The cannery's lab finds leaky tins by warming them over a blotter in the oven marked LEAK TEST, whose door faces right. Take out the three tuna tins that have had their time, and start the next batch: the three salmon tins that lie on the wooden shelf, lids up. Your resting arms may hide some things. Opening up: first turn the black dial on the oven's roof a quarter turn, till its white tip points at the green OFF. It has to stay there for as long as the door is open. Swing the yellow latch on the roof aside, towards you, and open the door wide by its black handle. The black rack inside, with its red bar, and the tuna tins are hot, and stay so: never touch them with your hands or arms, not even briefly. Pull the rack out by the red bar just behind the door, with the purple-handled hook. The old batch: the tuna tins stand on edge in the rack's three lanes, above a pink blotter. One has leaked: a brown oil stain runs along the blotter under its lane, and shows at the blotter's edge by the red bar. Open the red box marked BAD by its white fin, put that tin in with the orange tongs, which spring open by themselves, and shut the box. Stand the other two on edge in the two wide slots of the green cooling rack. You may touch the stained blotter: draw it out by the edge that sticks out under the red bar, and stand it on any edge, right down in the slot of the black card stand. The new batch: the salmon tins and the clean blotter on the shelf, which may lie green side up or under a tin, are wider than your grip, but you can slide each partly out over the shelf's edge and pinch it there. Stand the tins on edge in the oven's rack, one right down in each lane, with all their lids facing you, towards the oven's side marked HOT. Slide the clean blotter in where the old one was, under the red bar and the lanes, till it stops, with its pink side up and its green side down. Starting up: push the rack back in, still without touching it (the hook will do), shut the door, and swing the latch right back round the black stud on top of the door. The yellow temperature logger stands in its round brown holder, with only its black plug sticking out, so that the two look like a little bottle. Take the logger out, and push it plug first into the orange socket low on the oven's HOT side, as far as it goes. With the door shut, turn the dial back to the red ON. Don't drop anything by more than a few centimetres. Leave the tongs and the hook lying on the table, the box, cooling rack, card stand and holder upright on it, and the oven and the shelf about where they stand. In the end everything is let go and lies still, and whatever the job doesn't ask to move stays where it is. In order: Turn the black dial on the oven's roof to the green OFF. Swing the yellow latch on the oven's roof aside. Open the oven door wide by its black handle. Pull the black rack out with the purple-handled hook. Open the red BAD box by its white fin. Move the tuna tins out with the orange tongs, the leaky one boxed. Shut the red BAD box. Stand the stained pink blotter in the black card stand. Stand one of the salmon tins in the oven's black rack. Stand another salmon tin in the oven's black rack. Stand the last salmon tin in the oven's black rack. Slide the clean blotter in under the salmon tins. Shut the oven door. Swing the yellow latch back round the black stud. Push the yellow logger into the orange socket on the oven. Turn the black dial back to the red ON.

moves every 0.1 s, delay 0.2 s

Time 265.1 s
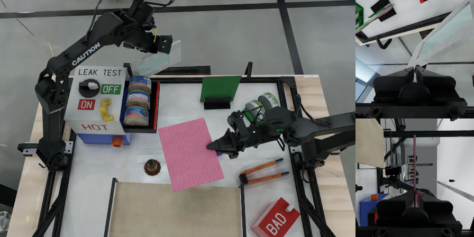C564 R520682318403501475499400501003 L481697417540584536413523542000

L473503507503500516500
L483500504502501509500
L493500502501501503500
L498500501
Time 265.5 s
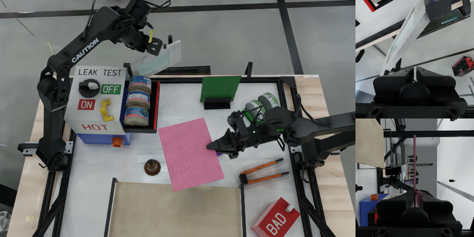C564 R520682318403501475499400501003 L469699420521589541410501544000

hold
hold
hold
hold
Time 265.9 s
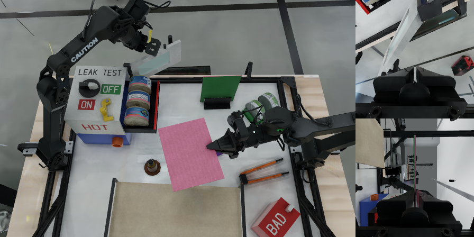C564 R520682318403501475499400501003 L469699420521589541410500544000

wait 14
R497504506501501499499
R491514520502504497499
R485529540503508495499
R484542558503510493499
R489551571503511492499
R497555577502512492499
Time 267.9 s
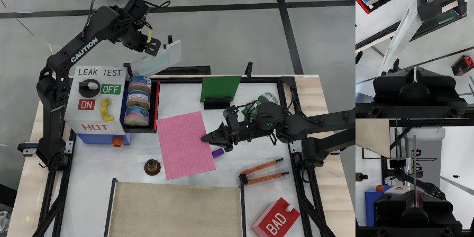C564 R515693333401508485492400499003 L469699420521589541410500544000

R507554575501512492499
R514548566500510493499
R517538551499508495499
R513524531499505497499
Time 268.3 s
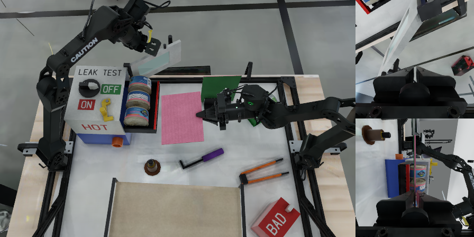C564 R517714362402519501481402500003 L469699420521589541410500544000

R505509511
R501502501
hold
hold
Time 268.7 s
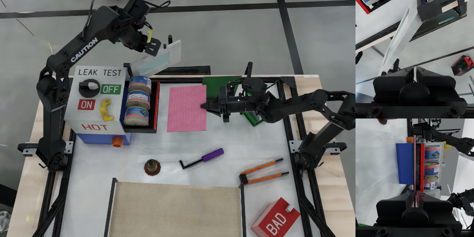C564 R521720370402521505479402502003 L469699420521589541410500544000

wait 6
R494500502
R488499504
R485499505500499501499
R488499505
R488501503500499502499
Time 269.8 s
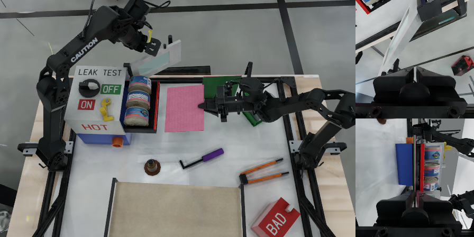C564 R517720371402521504479402502003 L469699420521589541410500544000

R486502502
R485503502500500503499
R488501502
R488502502500500503499
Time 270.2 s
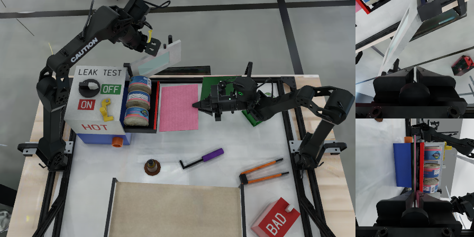C564 R512721372402519503481402501003 L469699420521589541410500544000

R486503501500500504499
R485504501500500504499
R488503501500500503499
R488502501500500504499
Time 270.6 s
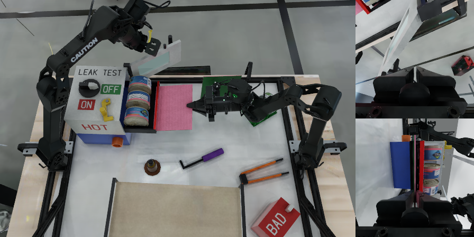C564 R507723372401514503486401502003 L469699420521589541410500544000

R487504501500500504499
R485503501500500504499
R487502500500500503499
R488503500500500503499
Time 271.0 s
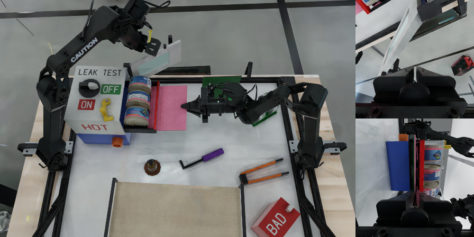C564 R502724373400509503491400501003 L469699420521589541410500544000

R487503501500500504499
R486503501500500504499
R487502500500500503499
R488501501
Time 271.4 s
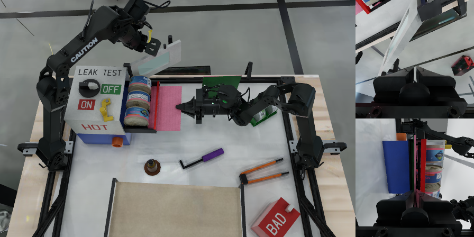C564 R497726373400505503495400501003 L469699420521589541410500544000

R490500501500500502499
R491501501
R491501501
R492500500500500501499
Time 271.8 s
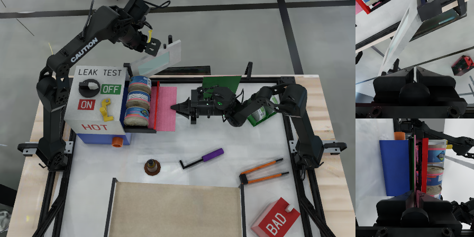C564 R492727373400502503498400501003 L469699420521589541410500544000

R493501500
R494500500
R495500500
R495500501500500501499
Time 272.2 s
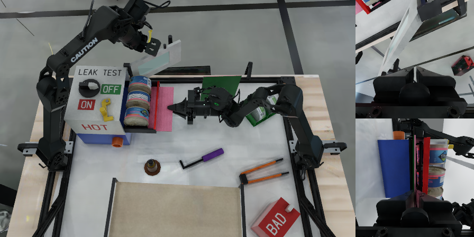C564 R490727373400502503498400501003 L469699420521589541410500544000

R494500500
R494499500
R495500500
R495501501
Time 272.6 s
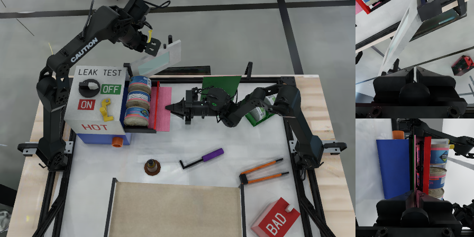C564 R488727373400501503499400501003 L469699420521589541410500544000

R494500501500500501499
R494500500
R495499500
R495499500
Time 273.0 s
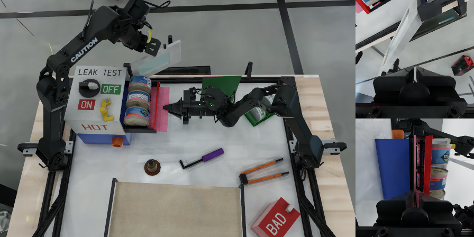C564 R486728373400501503499400501003 L469699420521589541410500544000

R495500501
R497500499
hold
hold
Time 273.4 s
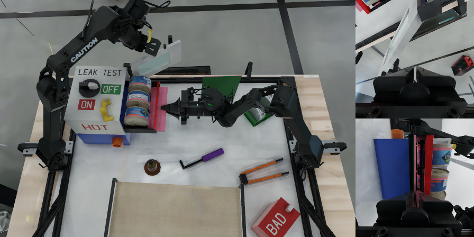C564 R484727373400500503500400501003 L469699420521589541410500544000

hold
R494500501
R488500501
R485498501
R487499501
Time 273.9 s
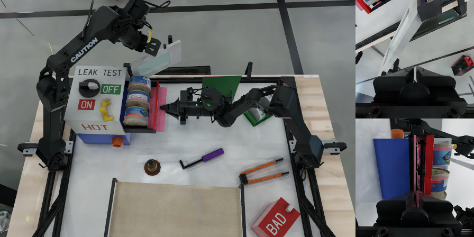C564 R482728373400500503500400501003 L469699420521589541410500545000

R487499501
R486499501
R485498501500500501499
R487499500
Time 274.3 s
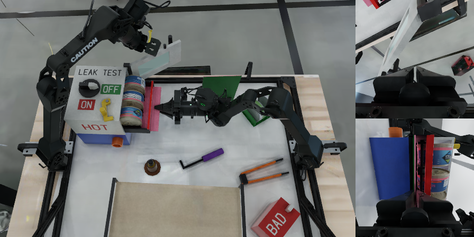C564 R477728374400501503499400501003 L469699420521589541410500545000

R487500501
R486499501
R485499501
R488499501
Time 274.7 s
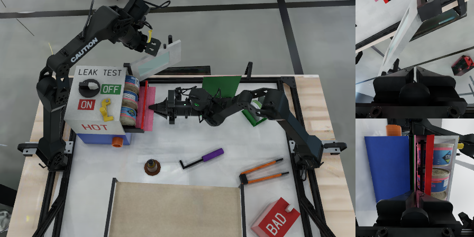C564 R471728374400500503500400501003 L469699420521589541410500545000

R487498500
R486498501
R485498501
R487498501
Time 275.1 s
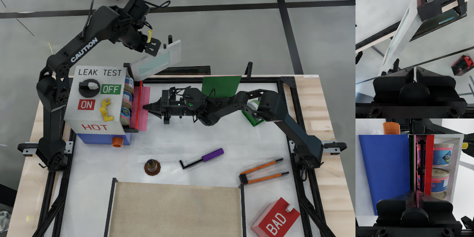C564 R466728374400500503500400501003 L469699420521589541410500545000

R487499501
R486499501
R485499500
R488499500
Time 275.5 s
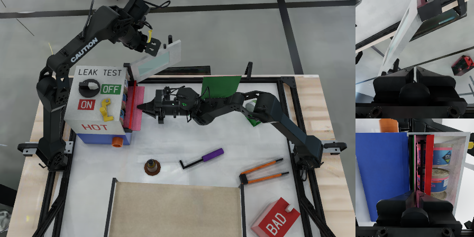C564 R461728374400500503500400501003 L469699420521589541410500545000

R488499501
R488498501
R489499501
R490499501
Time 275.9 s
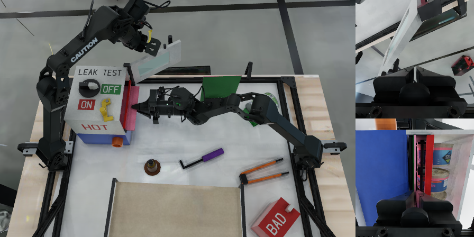C564 R456728375400500503500400501003 L469699420521589541410500545000

R491499500
R494499500
R497500500500500500514
R499498500500500501510
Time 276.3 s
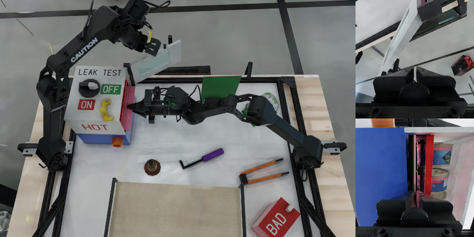C564 R452728375400500503500400501003 L469699420521589541410500545000

R500498500500500501507
hold
R503500500
R505500500
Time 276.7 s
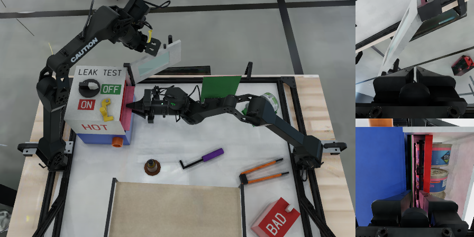C564 R452727375400499503501400501012 L469699420521589541410500545000

R506500500
R505499500
R505499500
R504500499
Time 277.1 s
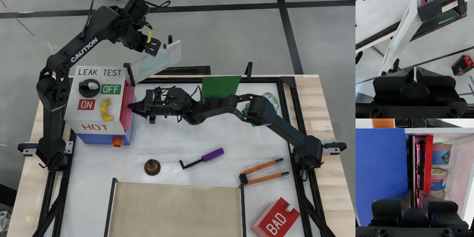C564 R454728374400500503500400501012 L469699420521589541410500545000

R505499500
R505499500
R505499501
R505499501
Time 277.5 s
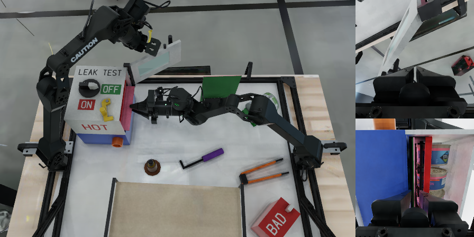C564 R456727374400500503500400501012 L469699420521589541410500545000

R505500499
R505499500
R504500500
R502500501500500500488
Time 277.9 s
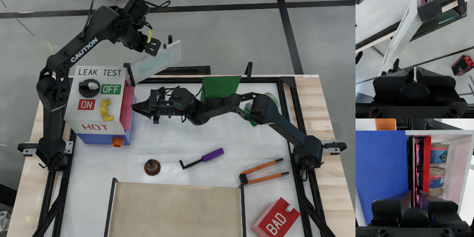C564 R458728374400500503500400501012 L469699420521589541410500545000

R501501501500500500488
hold
hold
hold
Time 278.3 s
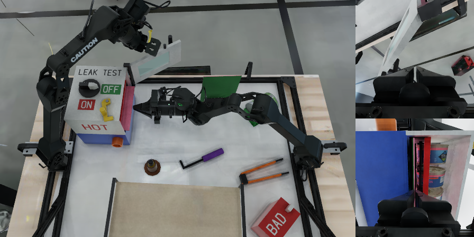C564 R458727374400499503501400501000 L469699420521589541410500545000

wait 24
R498500499
R496500499
R495499501
R494500500
R494499500
R495499500
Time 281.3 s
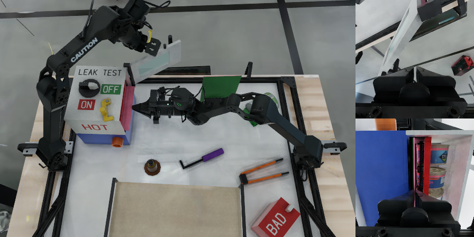C564 R457728374400499503501400501000 L469699420521589541410500545000

R495499501
R497500501
R496499500
R495498500
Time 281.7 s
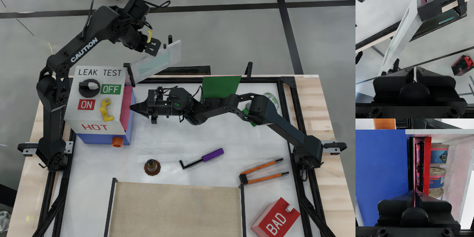C564 R455728374400500503500400501000 L469699420521589541410500545000

R494499500
R495499500
R495498501
R495499501
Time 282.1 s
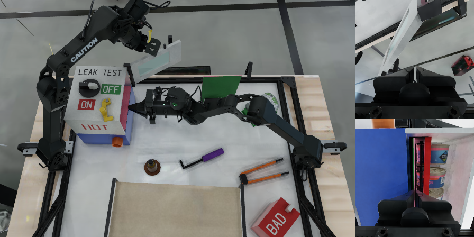C564 R453728375400500503500400501000 L469699420521589541410500545000

R494499500
R500500500
R500500500
R500502500
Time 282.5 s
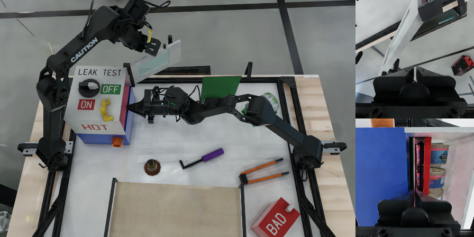C564 R452728375400499503501400501000 L469699420521589541410500545000

hold
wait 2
R518488498
R536476497500501499500
R544471494499503497500
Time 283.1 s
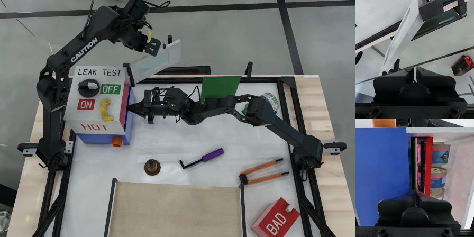C564 R454728374400501503500400501000 L469699420521589541410500545000

R544471490499505496500
R544473487499505496500
R544473487499505496500
R544472486499505496500
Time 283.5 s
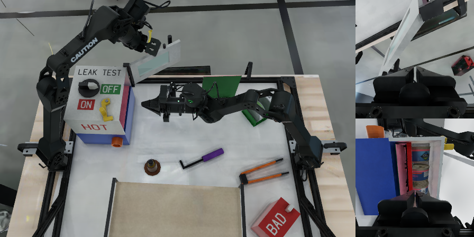C564 R472714371400504508496400502000 L469699420521589541410500545000

R544472487499506496500
R544472487499506496500
R544473488499506496500
R544473487499506495500
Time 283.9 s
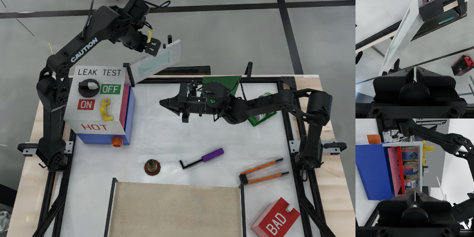C564 R489702366402510516491400504000 L469699420521589541410500545000

R544473487500505495500
R544472487499505496500
R544473487499506496500
R527485492499504497500
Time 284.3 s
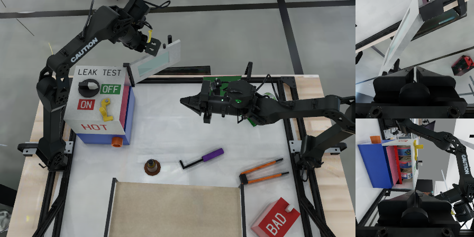C564 R507690361404515522485401505000 L469699420521589541410500545000

R509496498
hold
hold
hold
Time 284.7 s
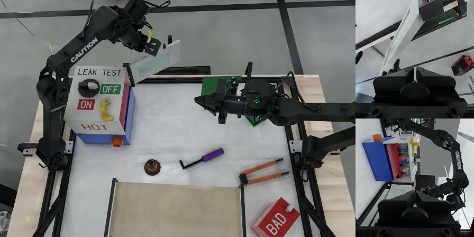C564 R513686359405518526483402506000 L469699420521589541410500545000

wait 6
R505501499
R516505495
R530511491
R540519488
R545525487
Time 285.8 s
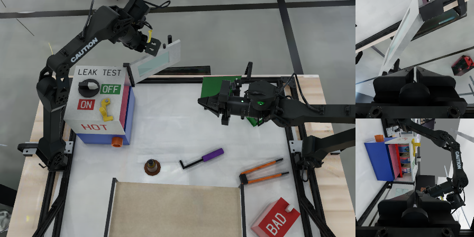C564 R519688357405518526483402506000 L469699420521589541410500545000

R544530487
R538531489
R529527492
R518518495
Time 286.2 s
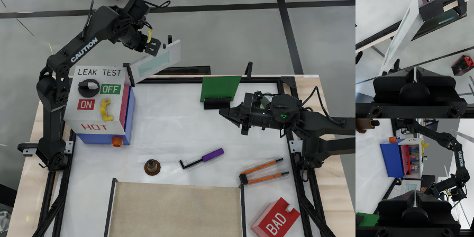C564 R537699352405518526483402506000 L469699420521589541410500545000

R507507498
hold
hold
hold
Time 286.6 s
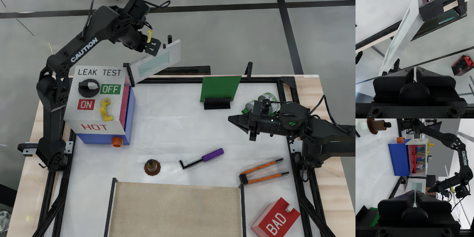C564 R541703350405518526483402506000 L469699420521589541410500545000

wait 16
L500506500
L499511501
L499516501
L499512500
L503508495
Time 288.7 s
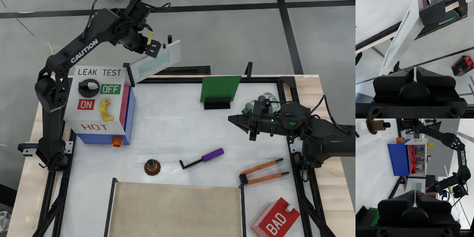C564 R541703351405518526483402506000 L468702420521589541410500544000

L506506491
L508506489
L508503488499501501500
L509501487498503501500
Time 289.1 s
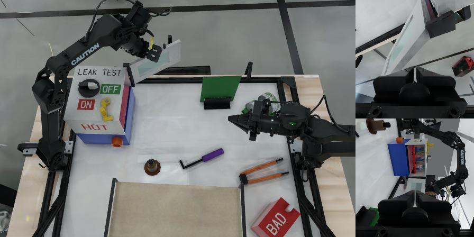C564 R541703351405518526483402506000 L470705418521589541411500545000

L510501487498504501500
L508503489498503501500
L507502488498502501500
L506501487498502501500
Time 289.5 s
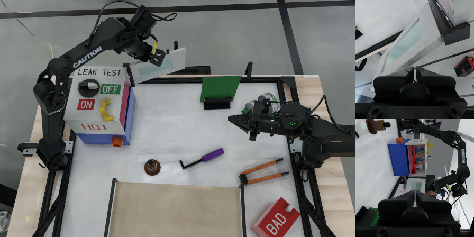C564 R541703351405518526483402506000 L473705413521589539412500548000

L506502485497503501500
L504502488498503501500
L502501488498502501500
L502502485497502502500
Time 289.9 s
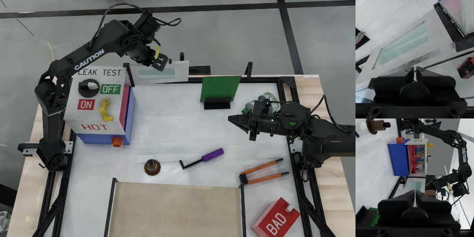C564 R541703351405518526483402506000 L475705409521591536414500551000

L501502484497502502500
L501501487497502502500
L499501487498502501500
L498501486498501501500
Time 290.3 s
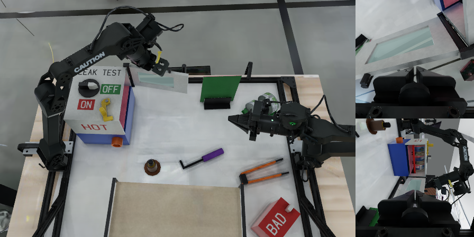C564 R541703351405518526483402506000 L476705403520592533415500553000

L498502484498501501500
L498501487
L496502487498501501500
L495502487497501502500
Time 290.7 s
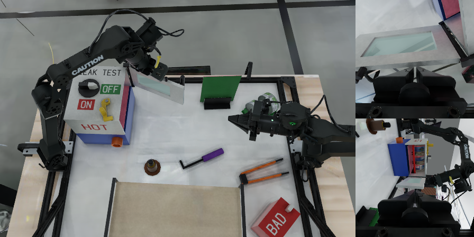C564 R541703351405518526483402506000 L475705398520593531416500554000

L494501485496501502500
L494501488497501502500
L493502489
L492502488
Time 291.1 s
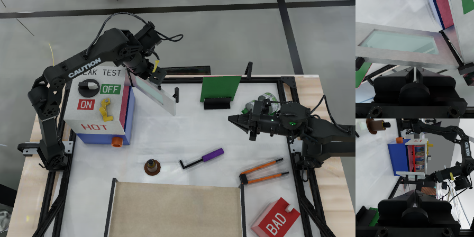C564 R541703351405518526483402506000 L473705393518595527416501555000

L490502487
L492502490
L491502491499498501500
L489501492
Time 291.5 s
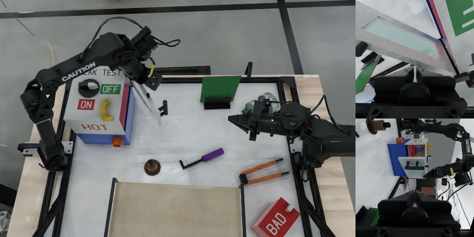C564 R541703351405518526483402506000 L470705388519595526417501555000

L487501491499498500500
L489502493
L489501494498498501500
L489502495497497502500
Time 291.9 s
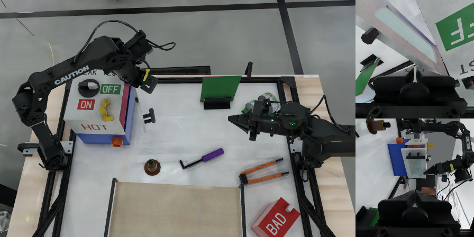C564 R541703351405518526483402506000 L466705386518595526415501553000

L488501496497497502500
L489502496498498502500
L491501497498498502500
L495501497
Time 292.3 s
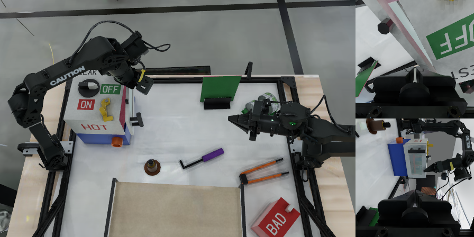C564 R541703351405518526483402506000 L462705384515596524414501551000

L497501499
L502486500
L504471499
L503477499
